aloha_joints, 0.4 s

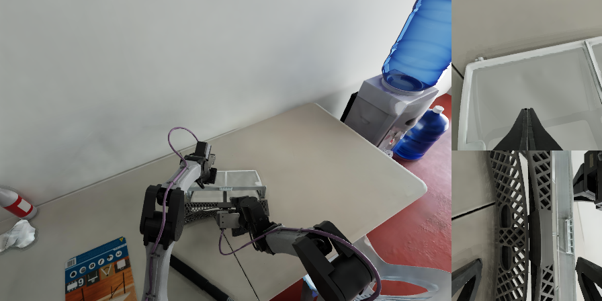R joints 32 102 41 26 -3 -69, 371 9 72, 66 47 -58, 66 0 75, 89. L joints -12 134 107 -39 0 0, 536 118 51, 39 -9 -92, -20 -98 1, 0. Camera -42 17 874, 67 2 -74, 0 -100 -2
[-0.209, 2.346, 1.875, -0.689, 0.004, -0.006, 0.00, 0.553, 1.781, 0.710, 0.447, -0.051, -1.213, 1.00]

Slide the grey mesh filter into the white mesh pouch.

[-0.210, 2.370, 1.854, -0.735, 0.002, -0.001, 0.00, 0.583, 1.881, 0.720, 0.536, 0.071, -1.231, 1.00]
